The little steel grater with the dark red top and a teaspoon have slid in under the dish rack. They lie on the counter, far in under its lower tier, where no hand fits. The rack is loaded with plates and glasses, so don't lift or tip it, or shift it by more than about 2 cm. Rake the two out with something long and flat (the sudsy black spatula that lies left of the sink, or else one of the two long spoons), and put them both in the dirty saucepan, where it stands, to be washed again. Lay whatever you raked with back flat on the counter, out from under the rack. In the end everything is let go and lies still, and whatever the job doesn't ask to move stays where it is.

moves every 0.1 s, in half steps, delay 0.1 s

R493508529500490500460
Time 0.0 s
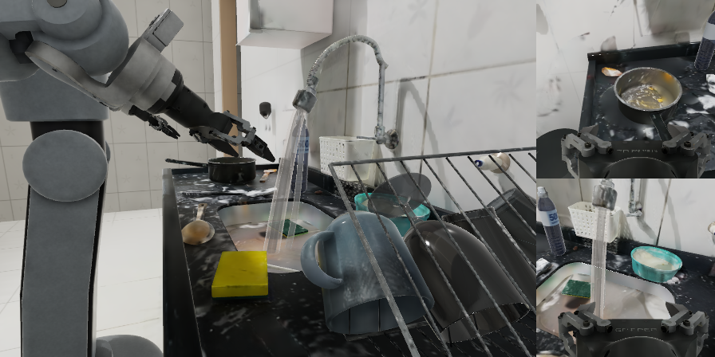C511 R493519380566556550562497421102e355481328 L418521541578560517520503402102e284470475

R488516559502480502460
R490512547502484502460e525488464
R492512545500484500471e529486461
R484520558500478502483
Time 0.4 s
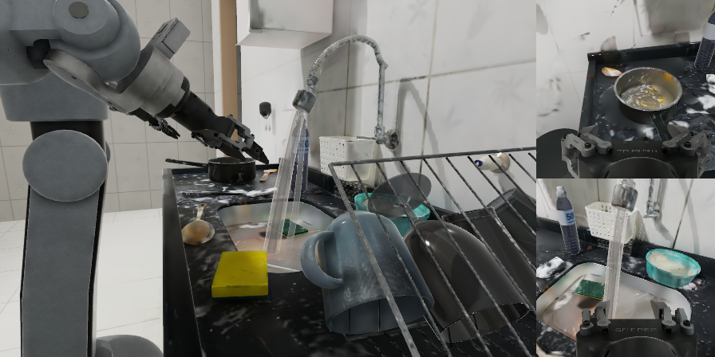C511 R491521389560556557570498429053e359480323 L418521541578560517520503402102e284470475

R481524572502474502492
R491514549502484500500
R493514550500486500500
R491516561500482502500e555502467
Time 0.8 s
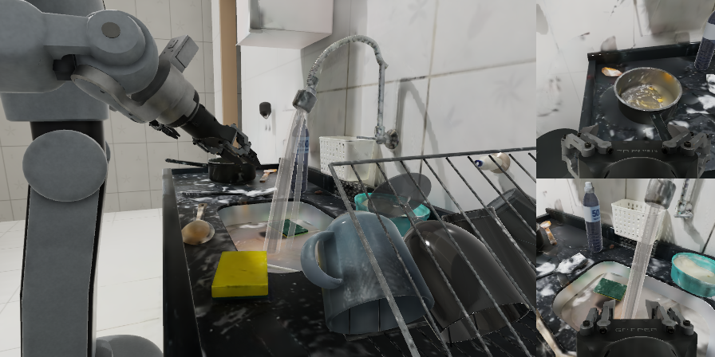C511 R488525400551557565579499439045e367480317 L418521541578560517520503402102e284470475

R489518573502478502500e570504462
R492516547500484500500
R497514548500488500500
R499516561500486500500
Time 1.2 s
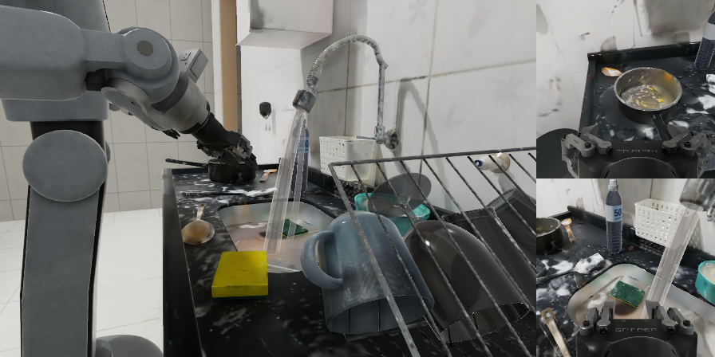C511 R486527411543557570585500448045e376482313 L418521541578560517520503402102e284470475

R497518575502482500500
R497514548500488500500e555510487
R501514549500490500500e557510490
R499518561500488500500
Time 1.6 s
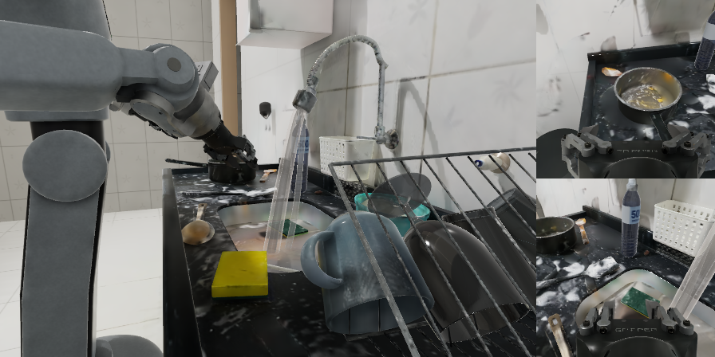C511 R486530422537556574590500456045e386486312 L418521541578560517520503402102e284470475

R501518573500486500500
R501512549500492500500
R503512549500492500500
R503518562500490502500e562522515
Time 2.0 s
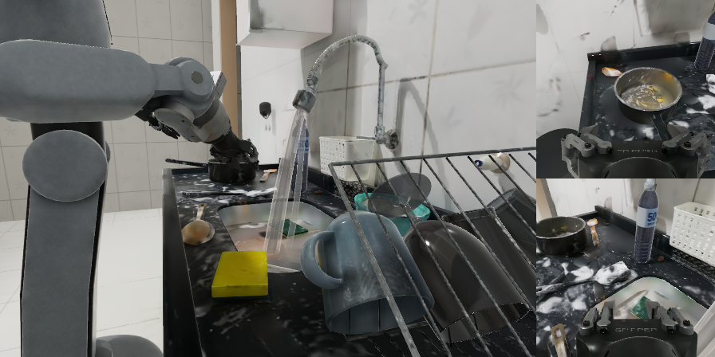C511 R485533434531556577593500463045e397491314 L418521541578560517520503402102e284470475

R505516574502488500500e573526521
R504512547500492500500
R504514547500492500500
R507518562500492500500
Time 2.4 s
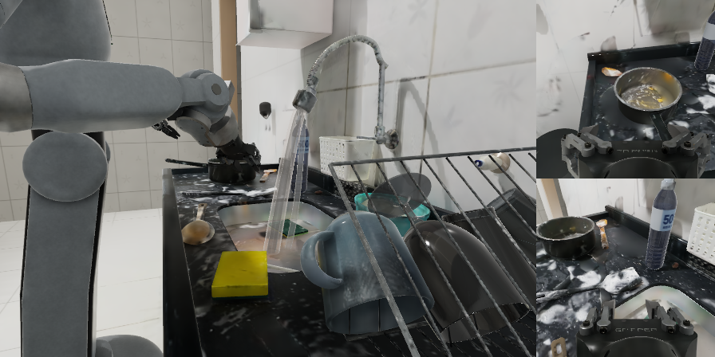C511 R486536445525556579595501469045e408495318 L418521541578560517520503402102e284470475

R507518574500490500500
R503510551500492500500e544516524
R505512550502494500500e544512524
R508518560500492500500
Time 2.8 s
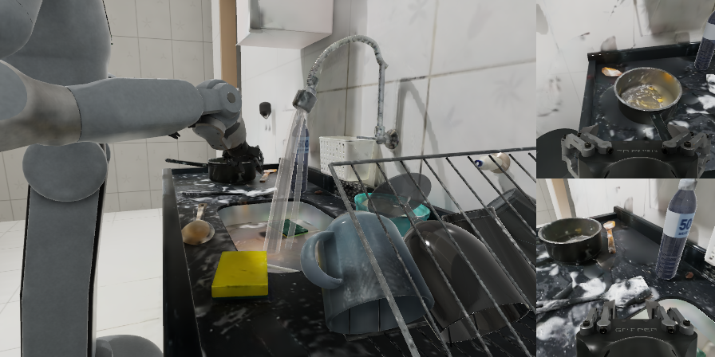C511 R486539457521556580597501474045e416500325 L418521541578560517520503402102e284470475

R507518572500490500500
R505510550500494500500
R503512549500494500500
R505518562500492500500
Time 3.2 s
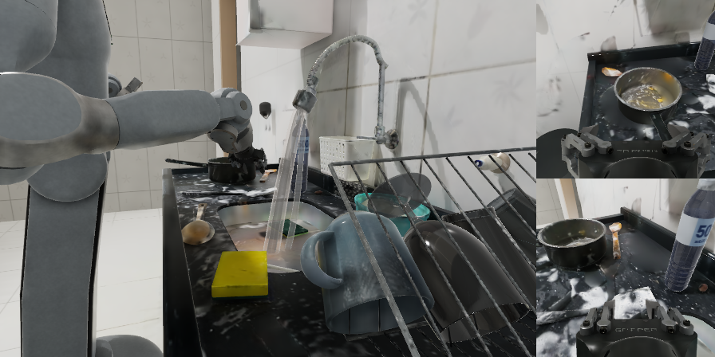C511 R488541468517556581598501479045e424504333 L418521541578560517520503402102e284470475

R507518576502490500500
R505512550500494500500
R505512550500494500500e536504535
R505516562500492500500e541506546
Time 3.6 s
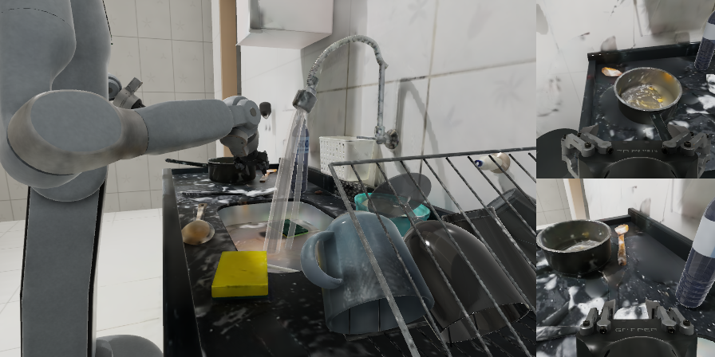C511 R488544480513555582599501484045e430507342 L418521541578560517520503402102e284470475

R507518574500492500500
R503512549
R503512549500496500500
R507516562500494498500
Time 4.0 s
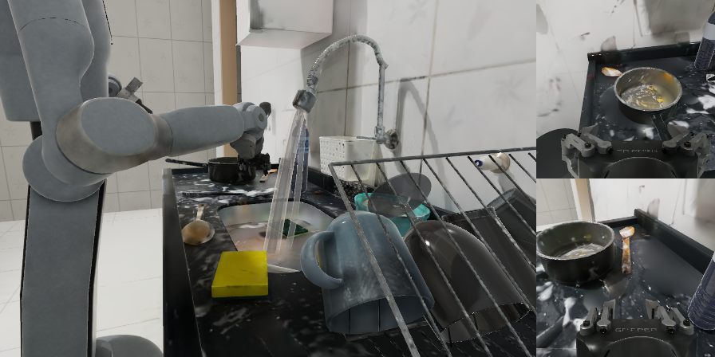C511 R489548492509556583599501489045e437509353 L418521541578560517520503402102e284470475

R505516576502494500500
R503514549
R503514549
R506516556e528496546
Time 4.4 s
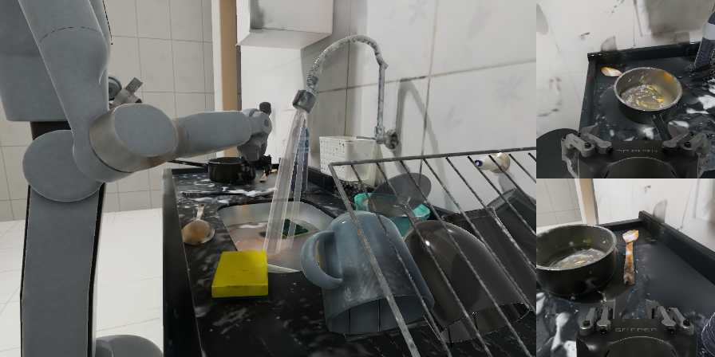C511 R490551504507555583600501491045e441510363 L418521541578560517520503402102e284470475

R504512560e530492546
R506514544498498498500
R503510529
R504506525
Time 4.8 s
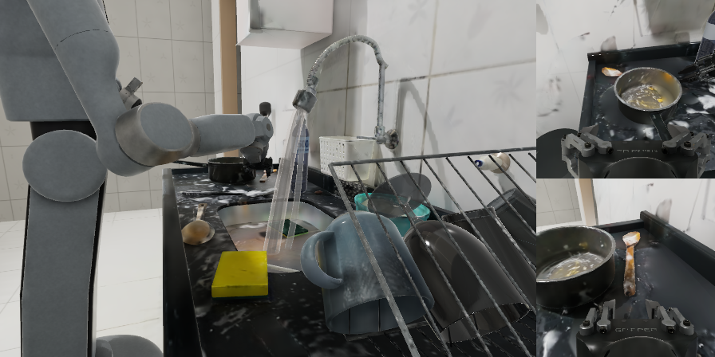C511 R491553512507555583600501492045e444509369 L418521541578560517520503402102e284470475

R504506523
R502504523e524490514
R503504519e527486509
R504504513
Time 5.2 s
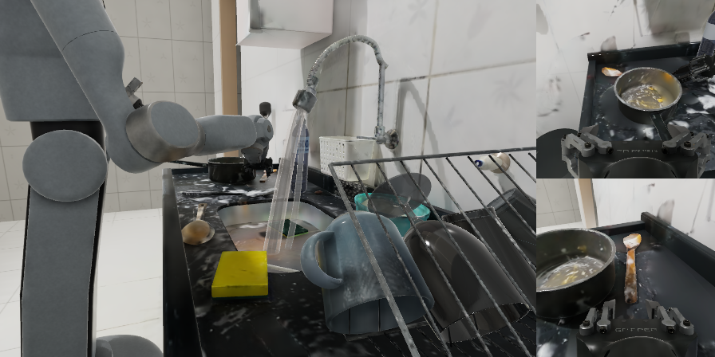C511 R491553517506555584600501492045e446508373 L418521541578560517520503402102e284470475

R504506511
R501504514
R501502516e519490509
R502500511e524486502
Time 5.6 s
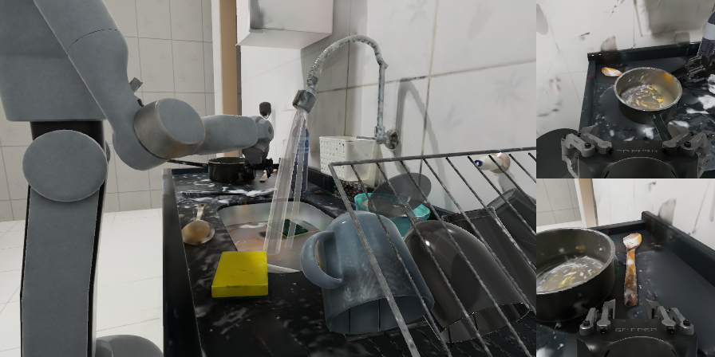C511 R491554519506555583600501492045e448507374 L418521541578560517520503402102e284470475

R504502503
R504504499
hold
hold
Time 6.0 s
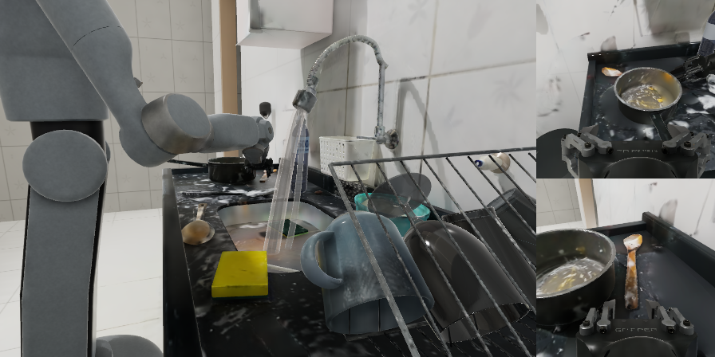C511 R491555520506555583600501492045e451506375 L418521541578560517520503402102e284470475

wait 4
R502504502500500500495
R501508504500500500495
R501510506
R499506508e516490503
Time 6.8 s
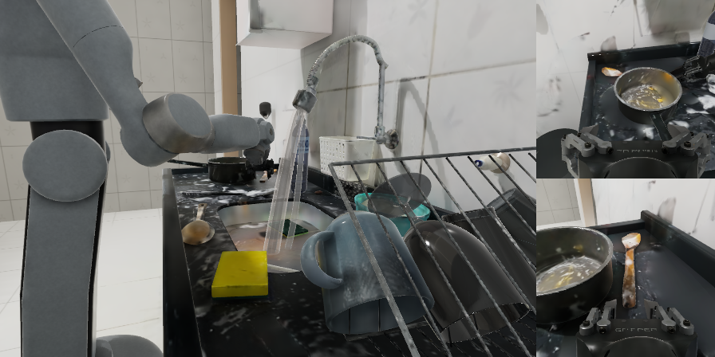C511 R492556520507555583600500492041e451506375 L418521541578560517520503402102e284470475

R499506508e520488502
R501510504
R501512506
R501508506
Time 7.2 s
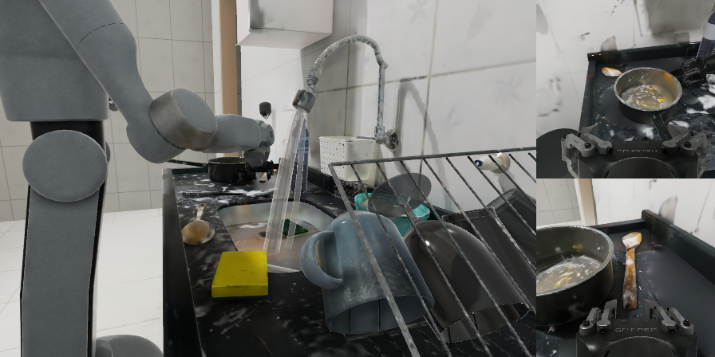C511 R492557522507555583600500492041e454504376 L418521541578560517520503402102e284470475

R499504508
R499508506e516490503
R499510508e518488503
R502514502
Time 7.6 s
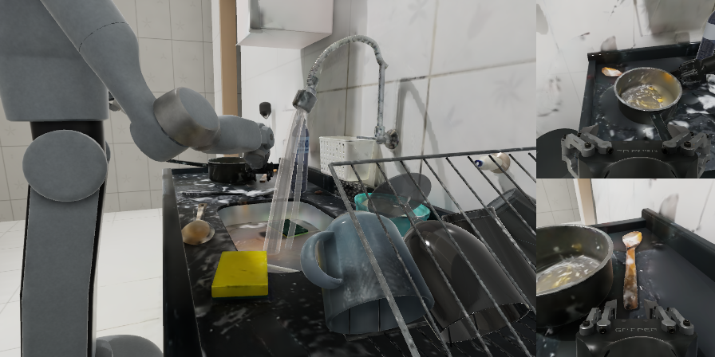C511 R492559523507555584600501492041e455504377 L418521541578560517520503402102e284470475

R500516500
R498514500
R500500500
R500500500500500500500
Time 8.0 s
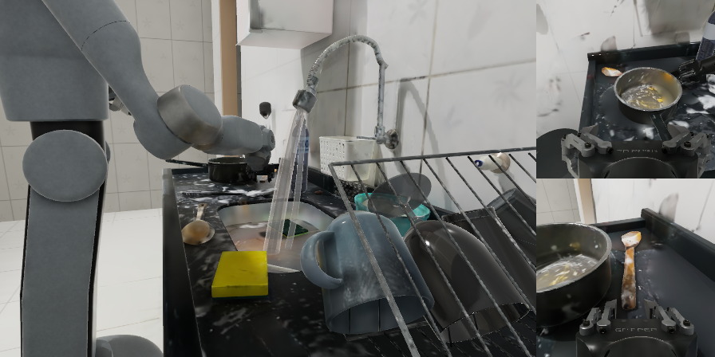C511 R493559524507554584600500492041e456503377 L418521541578560517520503402102e284470475

hold
hold
R498504500
R498502500
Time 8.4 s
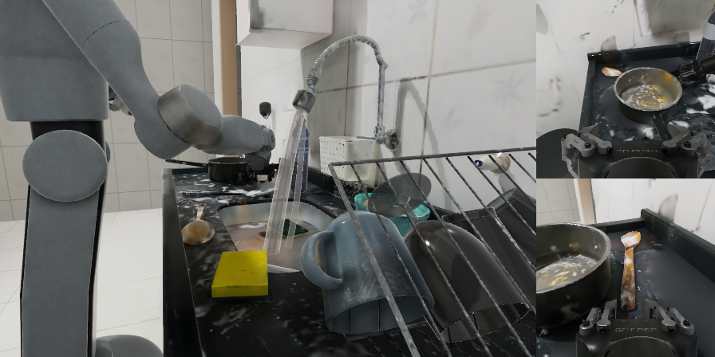C511 R493559524507554584600500492041e456503377 L418521541578560517520503402102e284470475

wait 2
R496502499500500500460
R498502500500500500460
R500500500500500500471
R500500500500500500481
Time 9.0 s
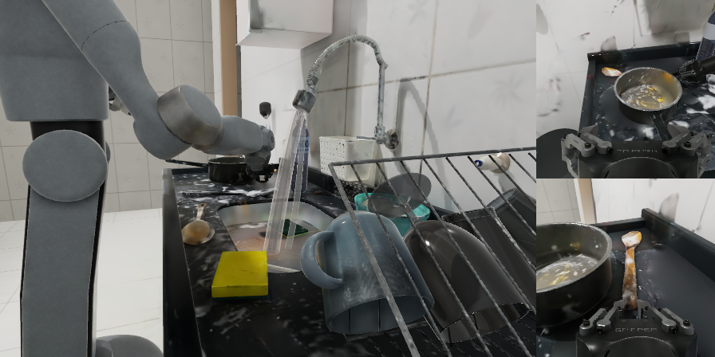C511 R492559524507554584600500492020e456503377 L418521541578560517520503402102e284470475

R500500500500500500481
R500500500500500500481
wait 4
R502488488500504500490
R506476477500508502490
R506468468502506502490
R503462470502506498490
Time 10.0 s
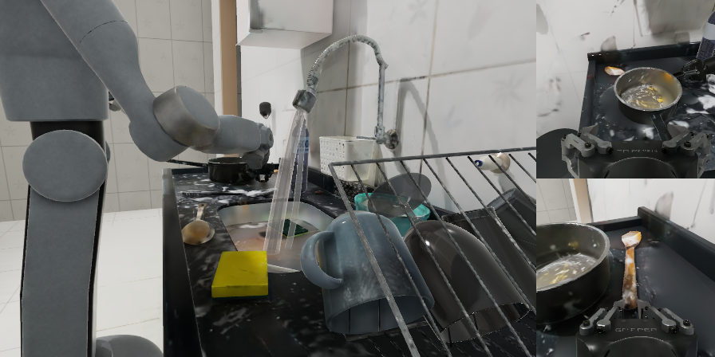C511 R493558521509555583599501489020e455503374 L418521541578560517520503402102e284470475

R502464466
R498464465502502500490e510488453
R501466460e513484451
R501468458
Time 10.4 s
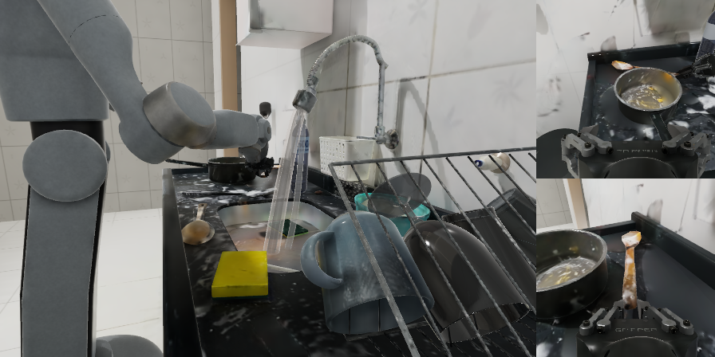C511 R494552513511555583599501486020e455503365 L418521541578560517520503402102e284470475

R497466459
R496470457
R494472452
R495472450
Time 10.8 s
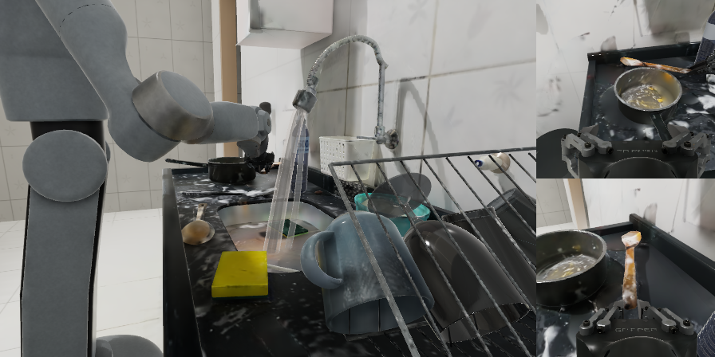C511 R493547504512555583599501486020e455500356 L418521541578560517520503402102e284470475

R493472448e509472441
R493474448e509468441
R493476448
R491474448502496498490
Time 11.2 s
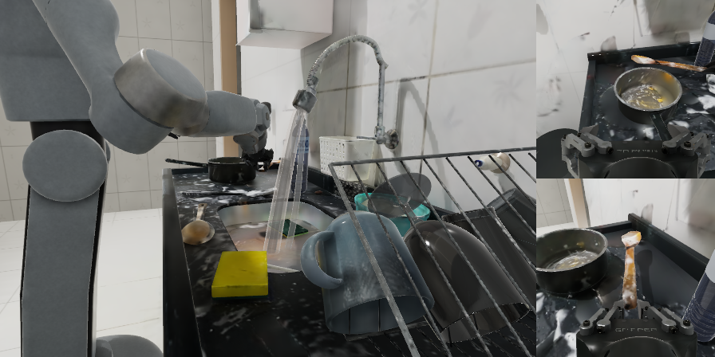C511 R492544493512555583599501486020e455495345 L418521541578560517520503402102e284470475

R489476445
R492478442
R490478443504498499490
R490480443e494456440
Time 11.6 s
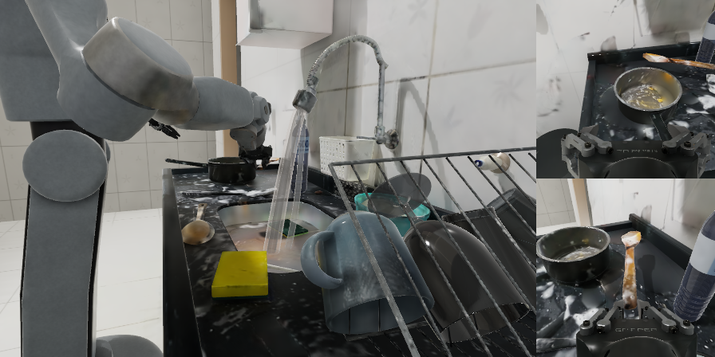C511 R491540482511554583599501487020e454490333 L418521541578560517520503402102e284470475

R490484439e496454442
R489484439500496500490
R488484441
R492484440502500498490
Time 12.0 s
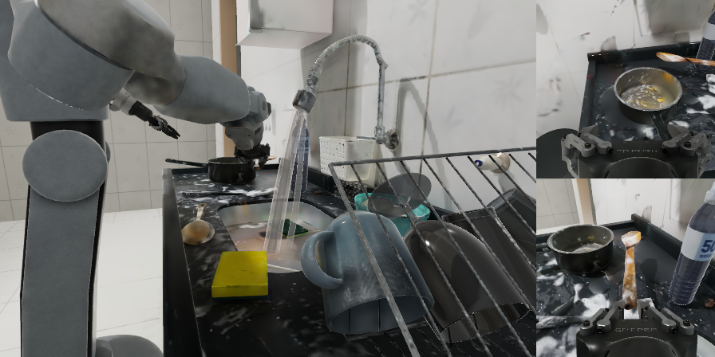C511 R489538469509553584599501489020e452482322 L418521541578560517520503402102e284470475

R490486439
R489488437502500500490
R491486437504502499490
R489488435
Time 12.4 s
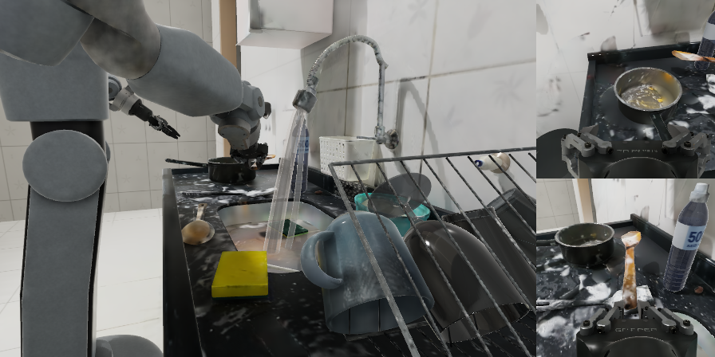C511 R487535455510552585599501488020e447471311 L418521541578560517520503402102e284470475

R487492435502504500490
R491490437502504500490e471444458
R491492437504506499490e472442463
R491492435504508499490
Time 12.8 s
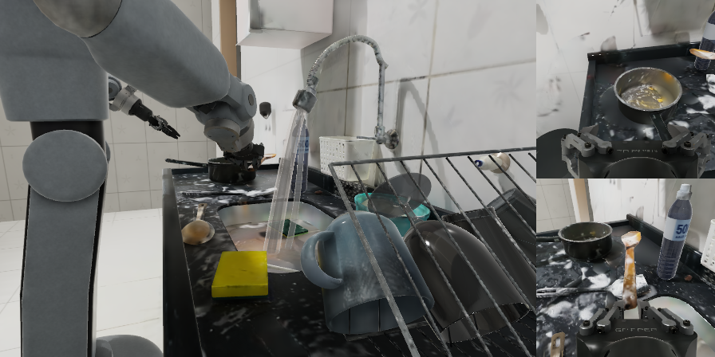C511 R486534444513550586599501485020e443460303 L418521541578560517520503402102e284470475

R490498433502508500490
R491496435502508500490
R493496436502512498490
R494498434504514499490
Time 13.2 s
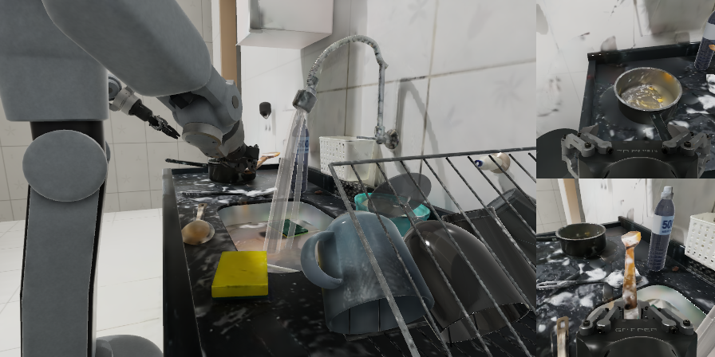C511 R486533429521547586597500477020e440444297 L418521541578560517520503402102e284470475

R490502433504514501490
R492506432502516500490
R494504434502520500490
R493506436504522501490
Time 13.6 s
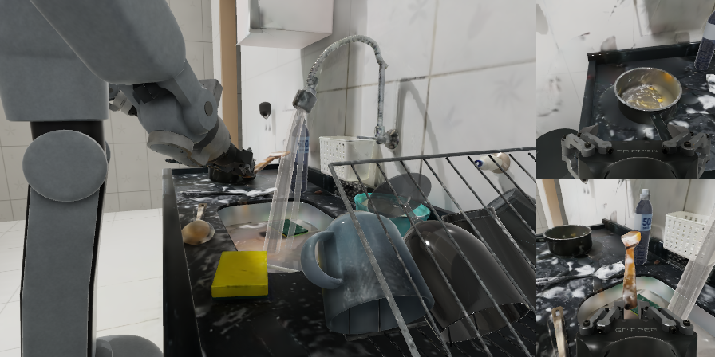C511 R486533417530545584594499466020e440432296 L418521541578560517520503402102e284470475

R493506436504524501490
R495508434504526501490
R499508437504528501490
R501510437504532501490
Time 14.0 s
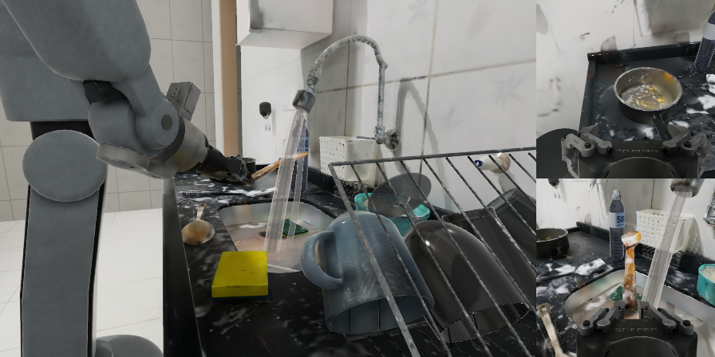C511 R487534402548541577585500447020e441425297 L418521541578560517520503402102e284470475

R505510440504536499490
R504510444502536498490
R504512452504536501490
R508512457504536501490
